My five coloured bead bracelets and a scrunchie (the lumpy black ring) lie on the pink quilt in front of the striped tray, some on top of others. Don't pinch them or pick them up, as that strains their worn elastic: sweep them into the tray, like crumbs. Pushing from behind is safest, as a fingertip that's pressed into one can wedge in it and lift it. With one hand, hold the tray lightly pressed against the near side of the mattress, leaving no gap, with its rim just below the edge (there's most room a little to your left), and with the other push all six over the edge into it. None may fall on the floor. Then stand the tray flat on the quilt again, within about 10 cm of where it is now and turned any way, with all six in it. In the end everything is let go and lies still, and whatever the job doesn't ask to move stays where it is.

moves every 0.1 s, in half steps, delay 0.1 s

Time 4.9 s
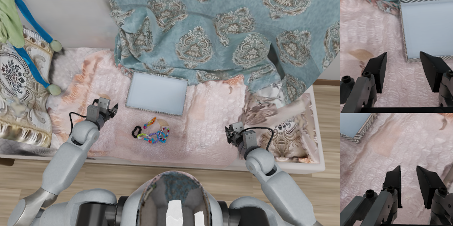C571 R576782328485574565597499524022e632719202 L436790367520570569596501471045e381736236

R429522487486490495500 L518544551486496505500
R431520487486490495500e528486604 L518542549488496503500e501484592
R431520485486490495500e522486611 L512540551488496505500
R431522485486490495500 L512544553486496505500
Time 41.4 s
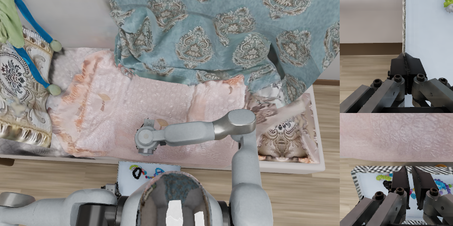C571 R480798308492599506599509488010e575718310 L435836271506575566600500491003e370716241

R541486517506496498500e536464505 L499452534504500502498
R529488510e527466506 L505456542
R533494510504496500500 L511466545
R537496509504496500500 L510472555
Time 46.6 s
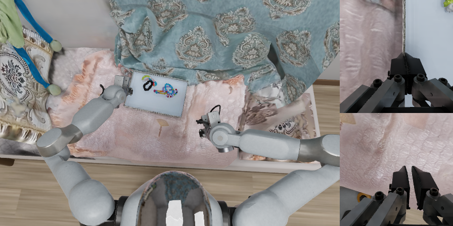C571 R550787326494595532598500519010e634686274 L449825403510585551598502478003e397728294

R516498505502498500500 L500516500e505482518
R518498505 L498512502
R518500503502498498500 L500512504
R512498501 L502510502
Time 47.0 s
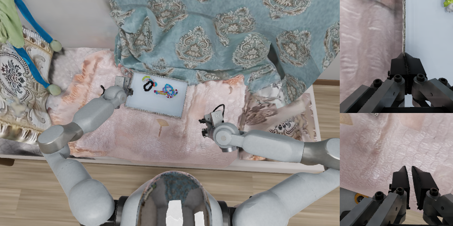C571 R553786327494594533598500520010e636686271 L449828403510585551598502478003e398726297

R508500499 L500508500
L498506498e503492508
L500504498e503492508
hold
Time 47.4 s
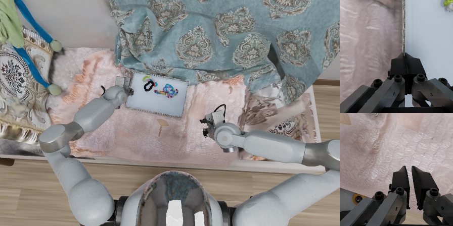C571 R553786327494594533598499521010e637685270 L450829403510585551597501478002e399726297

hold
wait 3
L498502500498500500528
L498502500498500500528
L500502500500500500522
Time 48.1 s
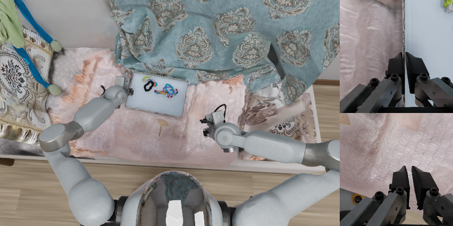C571 R554786327494594533598499521010e637685270 L449829403510586551598501478015e399725298

L502504496500500500506
L502504496
L502504496
L500504496
L499484486
L496462476
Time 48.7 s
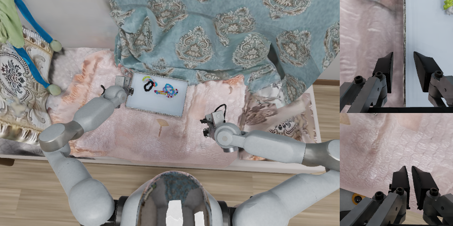C571 R554786327494594533598499521010e637685270 L449828403510585551598501478029e398725297

L496434468
L497416464
L489412457500502498531
L482416453500502498531e445442464
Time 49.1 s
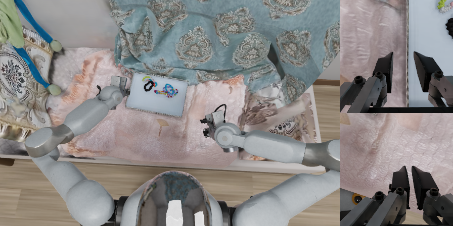C571 R554786327494594533598499521010e637685270 L446816396509586550598502479033e390719292

L474422452502502500521e447440460
L472428450502504500506
L479446455
L486458469
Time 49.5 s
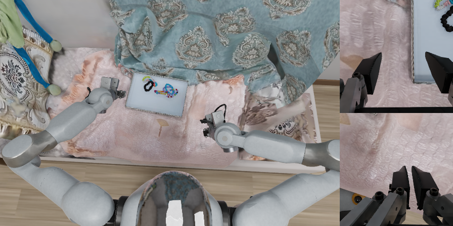C571 R554786327494594533598499521010e637685270 L439801387510586551598502479059e380709284

L497476484
L500490494e496486500
Le500490506
hold
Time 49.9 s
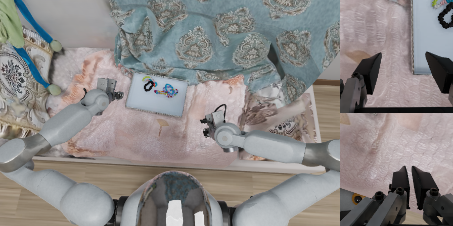C571 R554786327494594533598499521010e637685270 L438797384511586551598501478060e377705280

hold
hold
hold
hold
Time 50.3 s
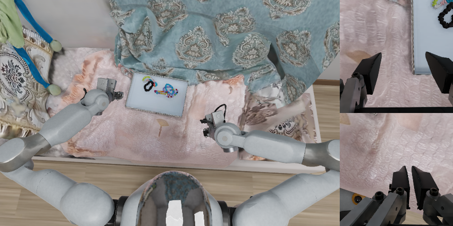C571 R554786327494594533598499521010e637685270 L438797384510586551597501478060e377705280

hold
hold
hold
hold
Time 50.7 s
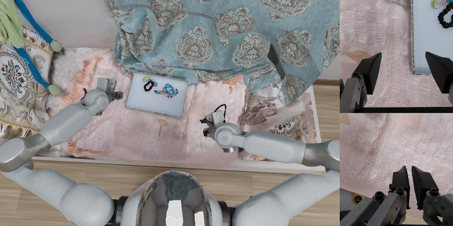C571 R554786327494594533598499521010e637685270 L438797384511586551597501478060e377705280

hold
hold
hold
hold
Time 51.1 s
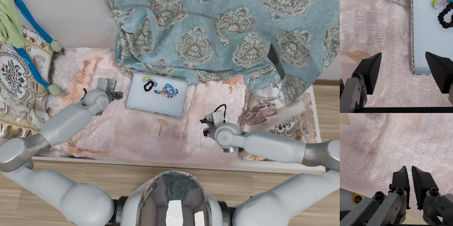C571 R554786327494594533598499521010e637685270 L438797384511586551597501478060e377705280

done
